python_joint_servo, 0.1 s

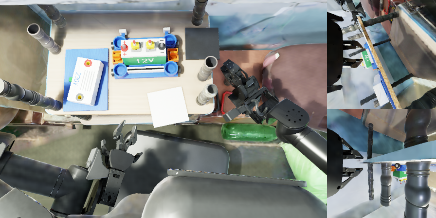R joints -6 -53 50 -95 48 -4 -29, 450 -160 6, 76 65 0, 0 0 100, 28. L joints -56 65 -147 -140 -161 2 -91, 211 172 46, 95 -19 -25, 28 87 41, 34. Camera 168 55 730, 16 1 -99, 5 -100 0
right.servo_j([-0.101, -0.929, 0.871, -1.654, 0.836, -0.070, -0.512])
right.gripper.move(0.028)
left.servo_j([-0.971, 1.129, -2.567, -2.450, -2.814, 0.035, -1.594])
left.gripper.move(0.034)

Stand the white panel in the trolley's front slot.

left.servo_j([-0.936, 1.065, -2.586, -2.444, -2.855, -0.138, -1.640])
left.gripper.move(0.033)
